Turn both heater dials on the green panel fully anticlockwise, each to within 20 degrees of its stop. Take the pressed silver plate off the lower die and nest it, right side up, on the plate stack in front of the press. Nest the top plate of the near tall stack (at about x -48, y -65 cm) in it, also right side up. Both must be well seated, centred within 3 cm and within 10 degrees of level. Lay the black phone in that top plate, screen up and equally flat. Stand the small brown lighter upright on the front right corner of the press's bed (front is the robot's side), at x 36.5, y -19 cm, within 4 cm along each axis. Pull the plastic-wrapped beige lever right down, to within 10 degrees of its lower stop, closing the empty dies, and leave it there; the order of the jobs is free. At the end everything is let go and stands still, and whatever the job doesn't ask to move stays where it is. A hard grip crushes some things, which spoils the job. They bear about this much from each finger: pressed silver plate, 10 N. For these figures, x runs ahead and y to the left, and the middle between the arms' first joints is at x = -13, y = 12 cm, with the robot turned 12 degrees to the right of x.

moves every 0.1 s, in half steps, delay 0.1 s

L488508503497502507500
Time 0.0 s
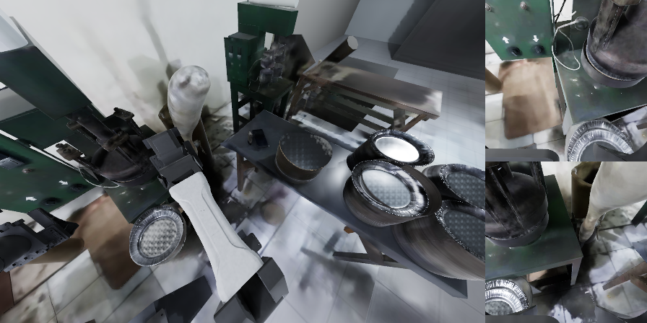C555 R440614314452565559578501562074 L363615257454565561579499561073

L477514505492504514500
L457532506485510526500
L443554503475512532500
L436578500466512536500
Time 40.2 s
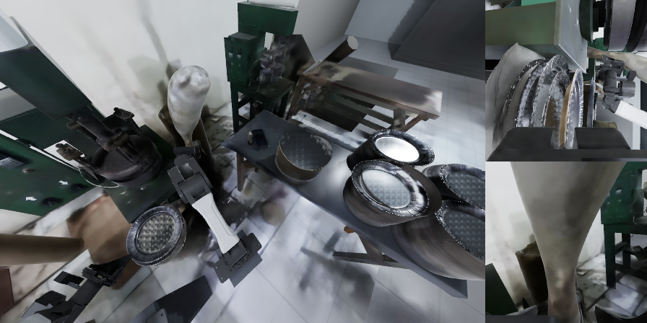C555 R416661377481497598597515519074 L383671244524528593514404525000

R492520495
R497502499
R499494503
R499496503
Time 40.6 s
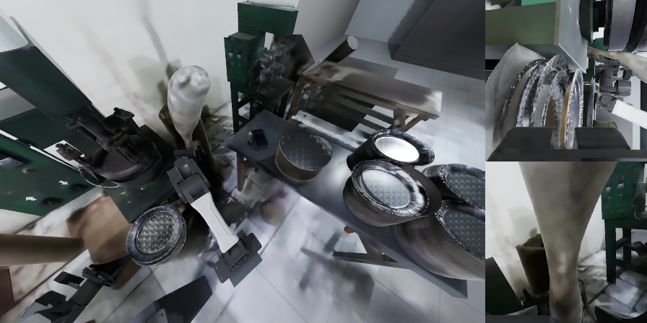C555 R415663377481498598597515520074 L383671244524528593514404526000

hold
hold
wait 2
L498506501
L498514501
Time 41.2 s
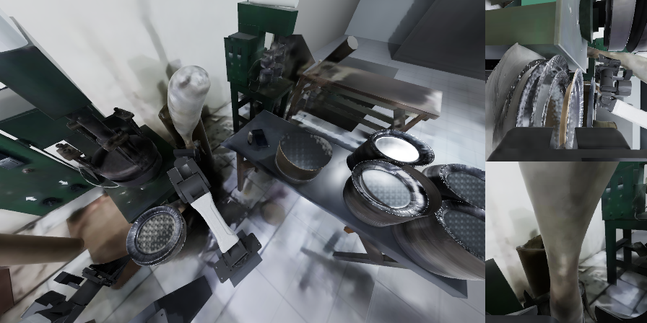C555 R415663377481498598597515520074 L383672244524528593514404526000

L496520500
L496520500500498504500
L494520502500498507500
L497518502
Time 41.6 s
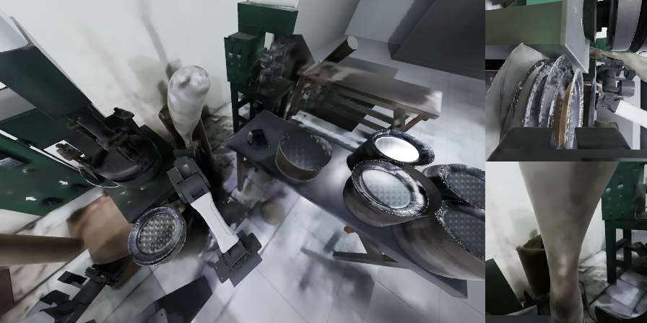C555 R415663377481498598597515520074 L382675245523528593517405525000

L504516500
L506510498
L503506498496500498514
L504504500496500498509
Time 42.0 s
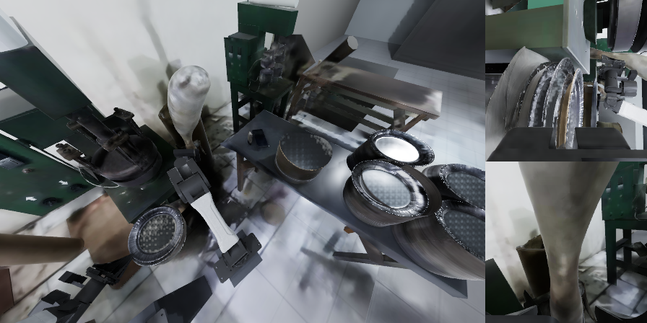C555 R415663377481498598597515520074 L382676245523528593516404525006

L502504499
L500506500
L500506500
L502504499
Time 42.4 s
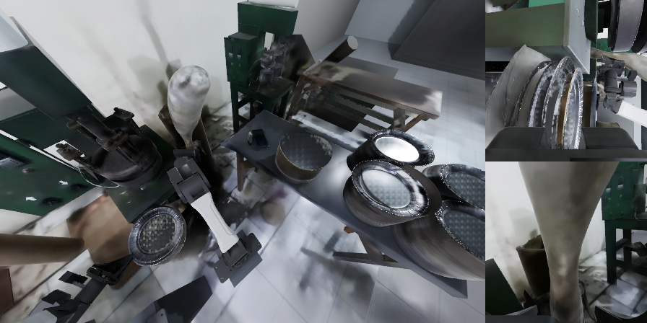C555 R415663377481498598597515520074 L382676245523529593515405526008

hold
hold
L498500497500498500500
L494500494500496500500
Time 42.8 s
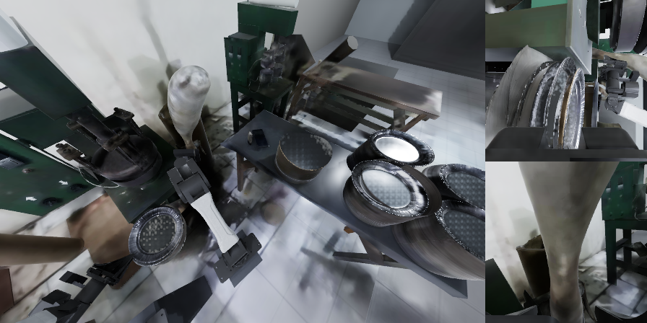C555 R415663377481498598597515520074 L382677244523529593515405526008

L487500491500494500500
L484500489500490500500
L479500485500488500500
L475502483500486500500
L470504479498484501500
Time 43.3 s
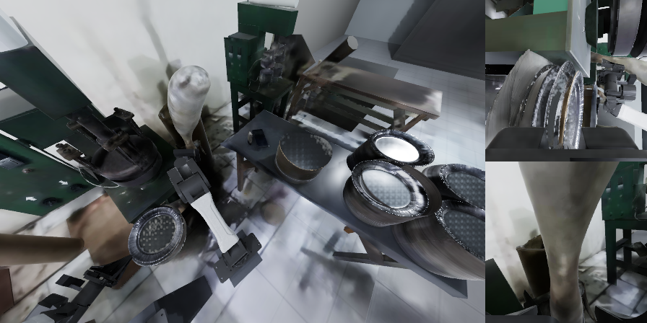C555 R415663377481498598597515520074 L380676243519528594514404525007

L469506477498484501500
L477502482498490501500
L483500485
L481496486
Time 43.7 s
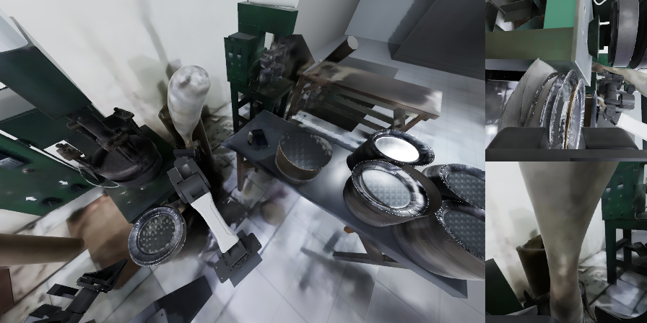C555 R415663377481498598597515520074 L377676240513529595509404528007

L470494483501500509500
L470492483502502511500
L470492483504504514500
L472492485503506517508
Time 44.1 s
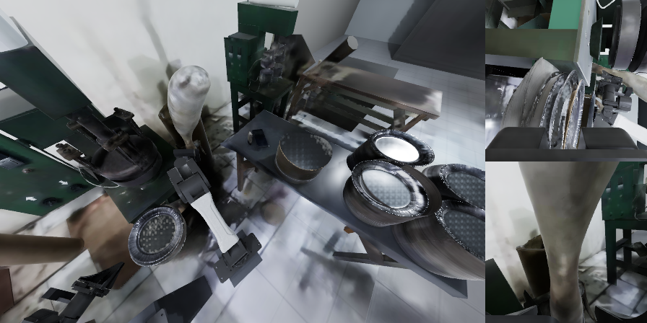C555 R415663377481498598597515520074 L374675237514530594506405530007

L474492485503508517508
L474492485503508517507
L473494484503508517500
L472494482502510515507
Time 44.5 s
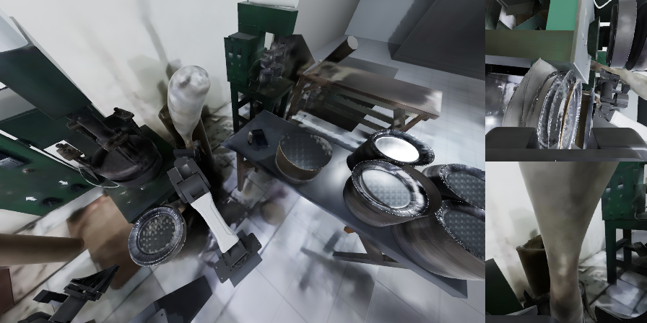C555 R415663377481498598597515520074 L372672235518530594507405529017

L472494482502510515506
L470496479503510519508
L470494479502510518505
L471492476502512518509
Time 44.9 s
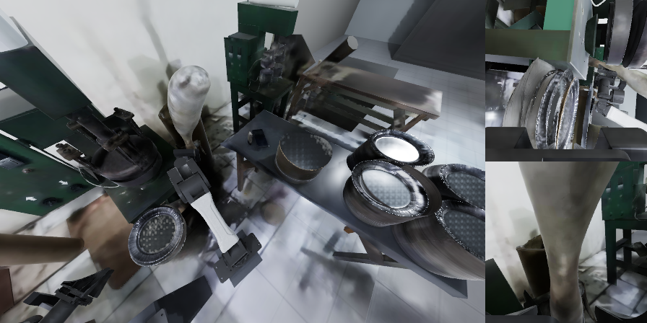C555 R415663377481498598597515520074 L369669232522529593507404528028

L470492474501514516506
L467492471499516517511
L465492468499516517507
L463488464499518517513
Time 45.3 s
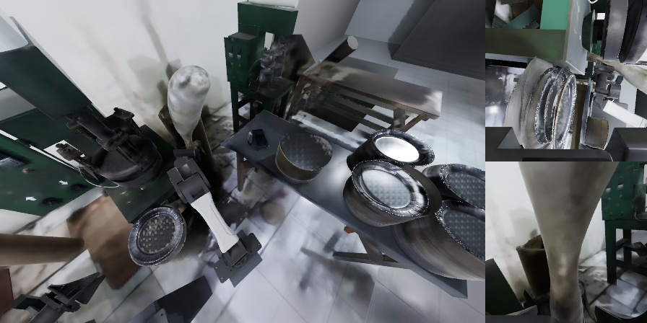C555 R415663377481498598597515520074 L365665228529530591509405528042

L462488462500518514508
L473498472501514516505
L484508482501510516500
L495508492501506509500
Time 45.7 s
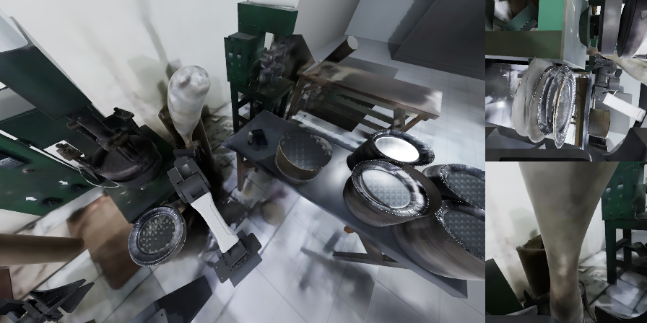C555 R415663377481498598597515520074 L361663224534532589516405528051

L496506493
L495504496
L493502497
L494500499
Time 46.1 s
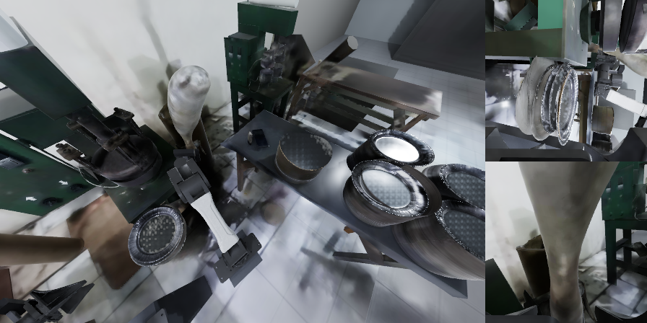C555 R415663377481498598597515520074 L361664223535532588518405527051

L496500498
hold
hold
R493498523
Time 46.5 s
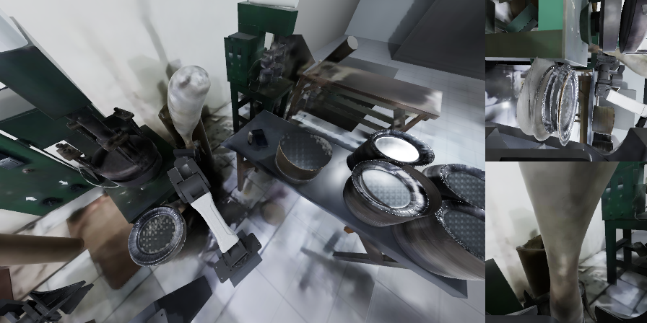C555 R415663377481498598597515520074 L360664223535532588518405527051

R487498546
R481494564
R484490572
R489490576
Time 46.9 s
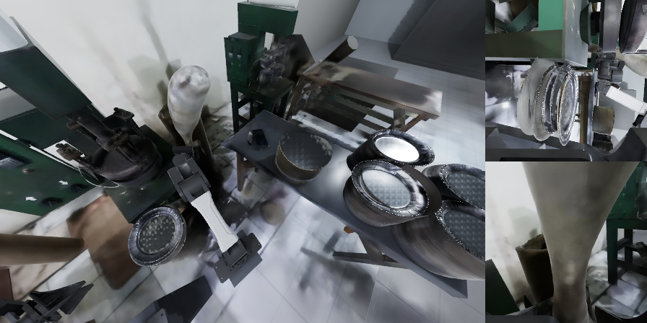C555 R411663385481499598597515519074 L360664223535532588518405527051

R486492575
R489494550501498502495
R493496523501496502495
R495500508500496500490
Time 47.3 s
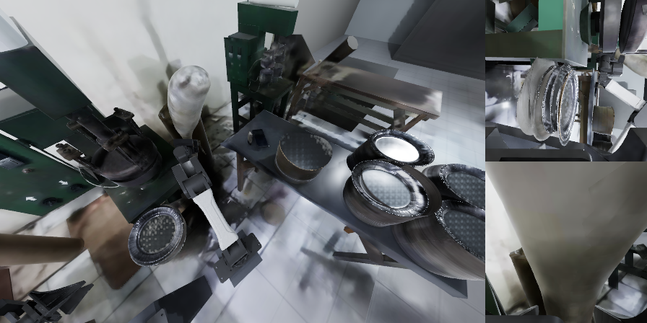C555 R410662393482498598597515518067 L360664223535532588518405527051

R497500507500496500490
R499500506500498500490
R495500503500496500490
R497500502500498500495
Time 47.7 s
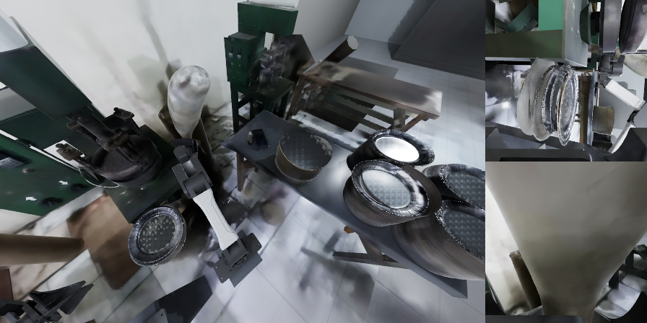C555 R411662394482498598597515518048 L360664223535532588518405527051

R493500500499496503490
R490498499499496503495
R493500500499496503490
R493500500501496502490
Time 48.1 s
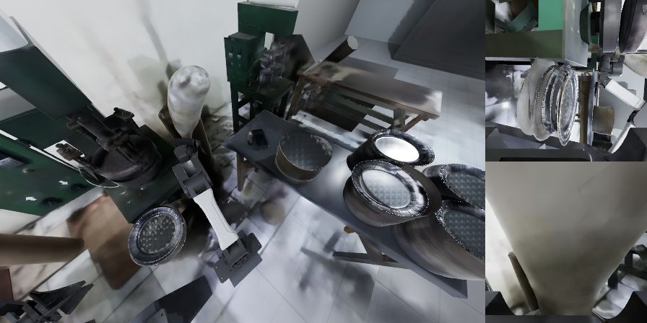C555 R410662394482498598597515518046 L360664223535532588518405527051

R493498500501496502495
R493500500499496503495
R514502484501510509495
R537504469502524518505
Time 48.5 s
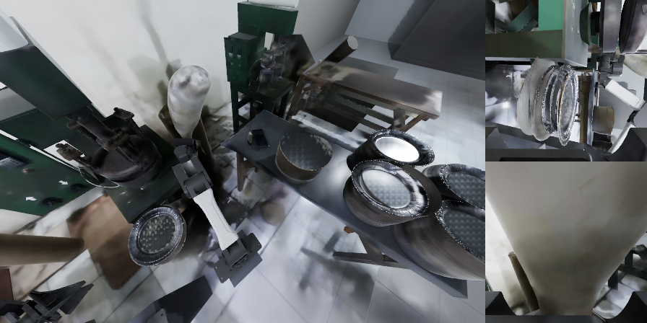C555 R410662394482498598597515518046 L360664223535532588518405527051

R562510456500538526500
R585516447498550530500
R601522439493562533500
R611526432490566537500
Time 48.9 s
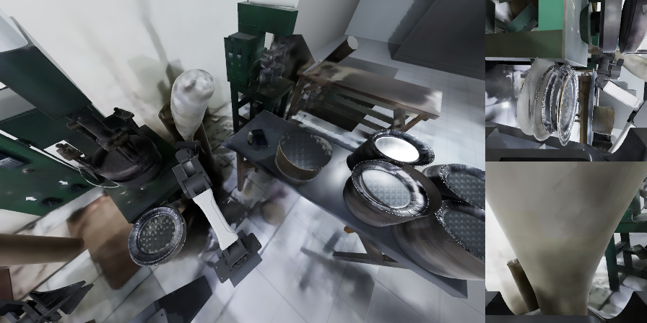C555 R415662390491492599596525511047 L360664223535532588518405527051

R618530428490570540500
R623534425489572542500
R628540422488574545500
R636544419489576547505
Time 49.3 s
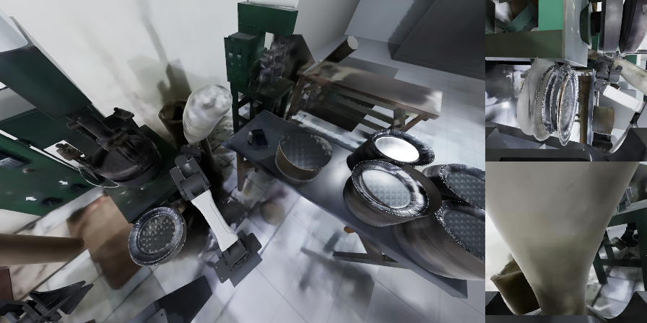C555 R423665383509496599592539493048 L360664223535532588518405527051

R619538434492566536500
R624542431495564536500
R631550427494560535500
R623546429496556531500
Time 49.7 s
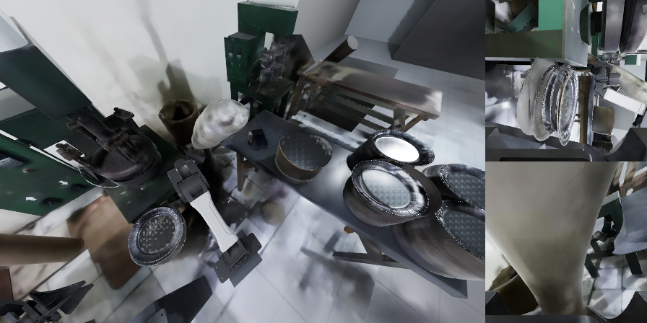C555 R429667376522501597582554481049 L360664223535532588518405527051

R628552426496558531500
R635562422496558531500
R624554434496552524500
R629560431495552522500
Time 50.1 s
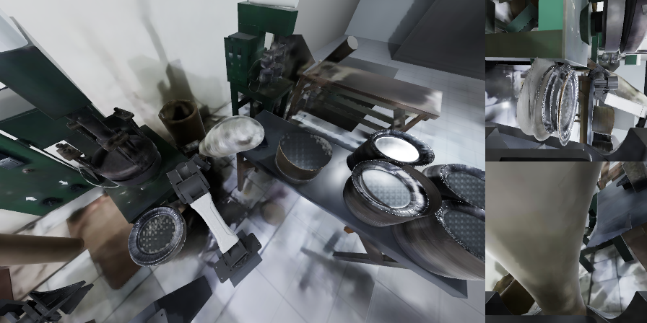C555 R436671370531507595569566472049 L360664223535532588518405527051

R634568427495552522505
R623558436496546517500
R633568433496546517500
R618560444493542507500
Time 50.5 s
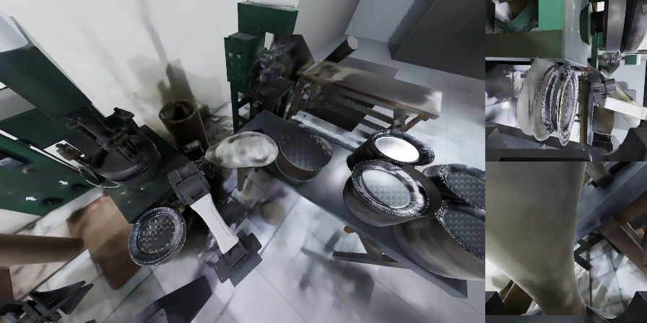C555 R441675365537511592557576468049 L360664223535532588518405527051

R627570439493542511500
R634584432492542514500
R629578438493538507500
R618570447489534498500
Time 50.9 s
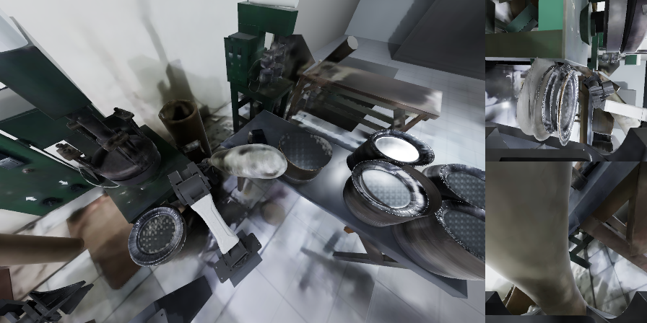C555 R445679361541516590543583466050 L360664223535532588518405527051

R623580444487534499500
R617576450487532494500
R610570454485530491500
R622586446485532495500
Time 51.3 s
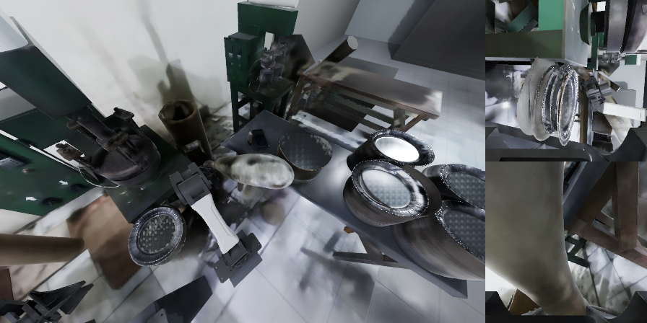C555 R448681358543518588535587465049 L360664223535532588518405527051

R619582449485530491500
R615578453483528487500
R624594445481530493500
R617588450480526491500
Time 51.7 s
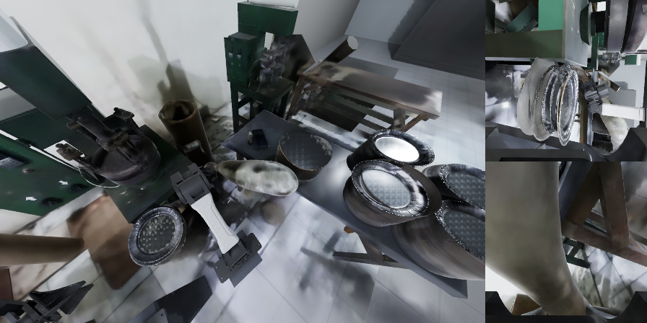C555 R451684356545519587528590466049 L360664223535532588518405527051

R612582456480524487500
R610580457478522483500
R619598449479524489500
R612592453478522488500
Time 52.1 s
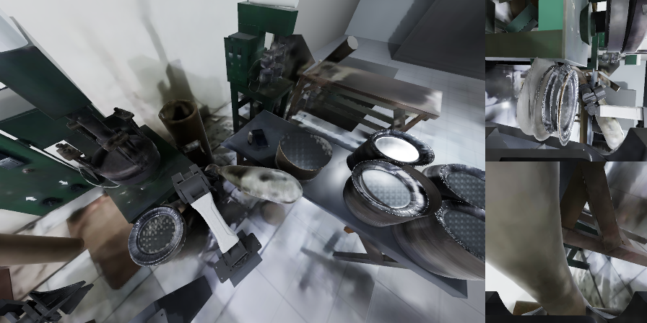C555 R454687353548521585521592466049 L360664223535532588518405527051

R621606445478522495500
R610594454477520491500
R602586459477516491500
R599588459480516494500
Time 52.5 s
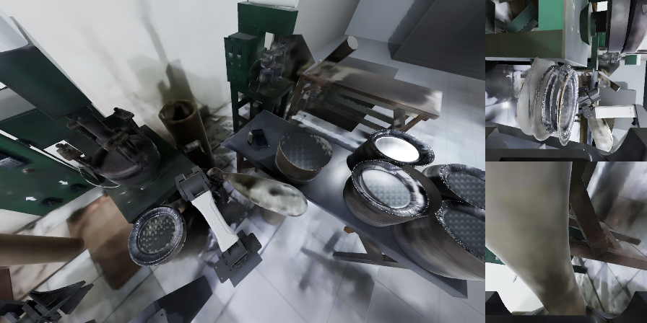C555 R461696349552523582516592464049 L360664223535532588518405527051

R595590459484514501500
R589584461488514503500
R575566469486512500500
R567556474488510500500
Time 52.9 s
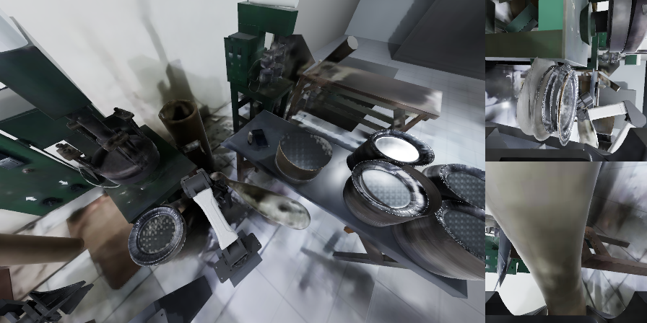C555 R468706344554527580510592462049 L360664223535532588518405527051

R558542480491510501500
R554536480493510500500
R550532482494510499500
R549528483496510498500
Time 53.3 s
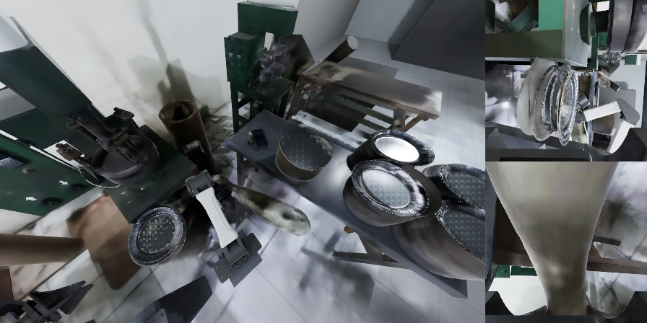C555 R471712343553530579505592461049 L360664223535532588518405527051

R547524485495510496500
R545522486495510496500
R545524486495510496500
R548526482492510495500
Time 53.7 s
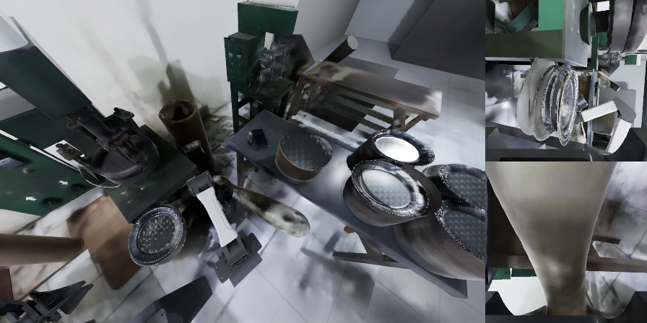C555 R472713342552530580503593463049 L360664223535532588518405527051

R548526482491510494500
R548524482491510494500
R548524482490510495500
R548524482489510493500
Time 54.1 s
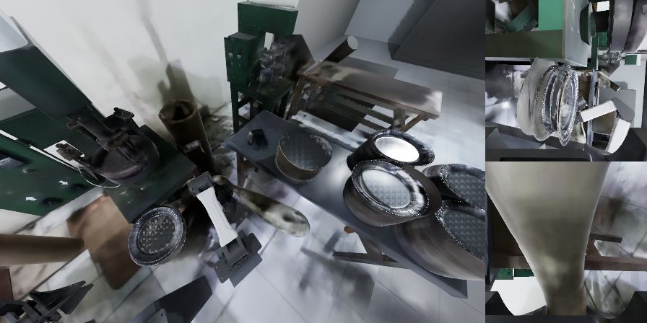C555 R472713342552530580502593464049 L360664223535532588518405527051

R548524482489510493500
R548524482489510493500
R546524483489510493500
R546524483489510493500
R522512493496506498526
R499502503500500500526
R485492488498492501515
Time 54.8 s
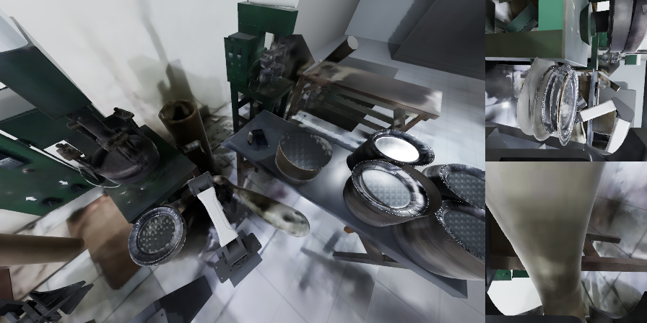C555 R473716342553531579502592462076 L360664223535532588518405527051

R471476476499484503500
R457462458499476506500
R446452444493468504500
R456452459495476503500
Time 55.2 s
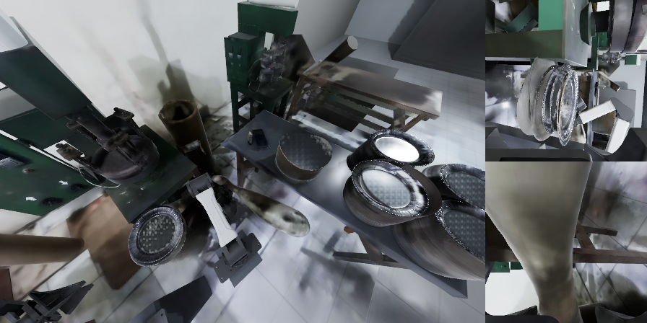C555 R468715336543536583504591459074 L360664223535532588518405527051

R457420492498476501495
R459396510499474498495
R466380517497472492490
R472382520495472489492
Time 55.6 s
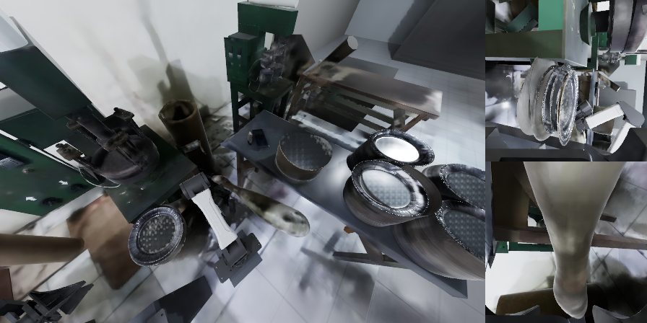C555 R460703336530538587508590458064 L360664223535532588518405527051

R488392519494476487490
R505394518494482487500
R523392514498488489490
R536388513503492493500
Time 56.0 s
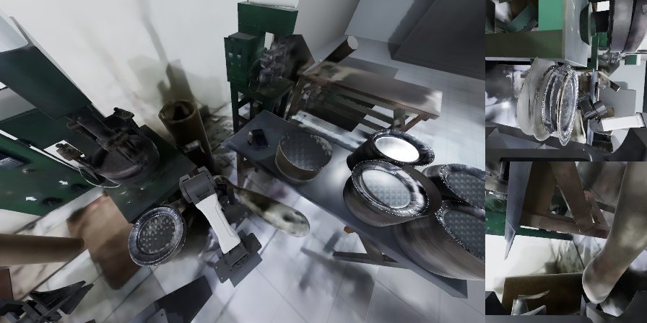C555 R459688339523542588516587454052 L360664223535532588518405527051

R565388509506500498495
R585392503507508500500
R602396497508514502493
R607396497511516502495
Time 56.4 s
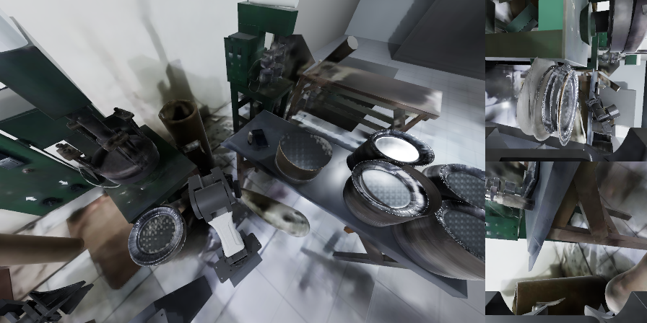C555 R470672342525540588512589456041 L360664223535532588518405527051

R610396494512518504496
R611398492512518504500
R612402486513518506495
R612404483512520504500
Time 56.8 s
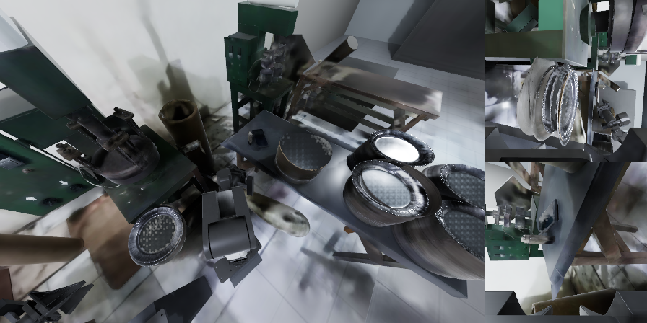C555 R489655344535537586503591460036 L360664223535532588518405527051

R611410477511524502495
R611404477515526502495
R600406479518526498500
R589416477518526495500
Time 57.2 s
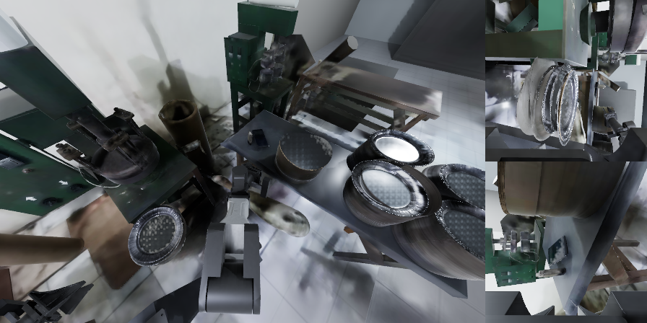C555 R508644340546536581494592462030 L360664223535532588518405527051

R579430471513524494500
R559448477510520494500
R561446473512522493500
R569446466512526493500
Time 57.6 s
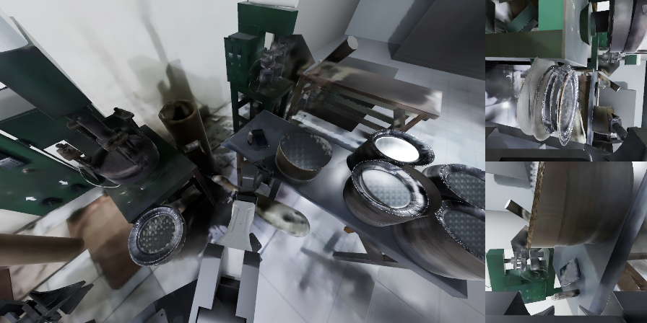C555 R517638337554533577490594466030 L360664223535532588518405527051

R584442457511532491500
R566446466511526491500
R567446465511528491500
R575448457508530490500
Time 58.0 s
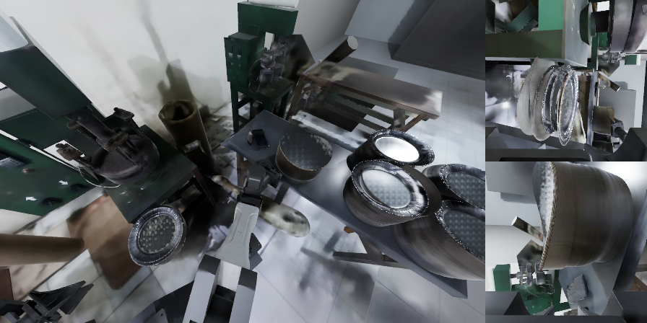C555 R527633333562531572487595470030 L360664223535532588518405527051

R588444449510536489500
R570448458510530489500
R569450456508530490500
R573450451507534489500
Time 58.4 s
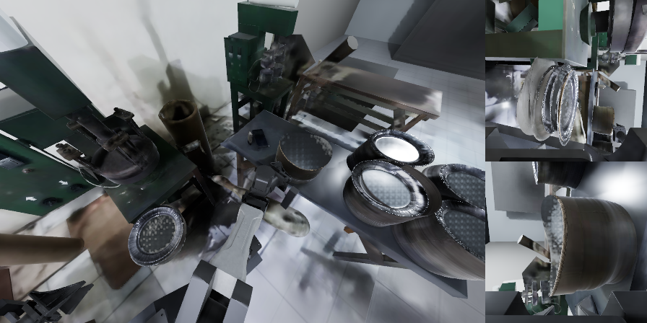C555 R537629329571529564485595474030 L360664223535532588518405527051

R585444444509538487500
R567448453509532487500
R568452450507532489496
R573456447507534489500
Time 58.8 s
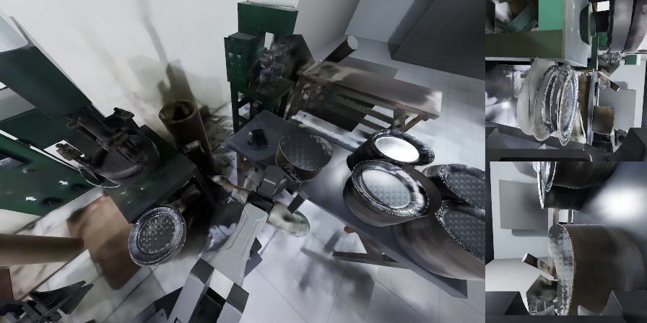C555 R548625324580526554484596478029 L360664223535532588518405527051

R585454439508538490500
R565464449506532491500
R565476449505532492500
R572484445506536491500
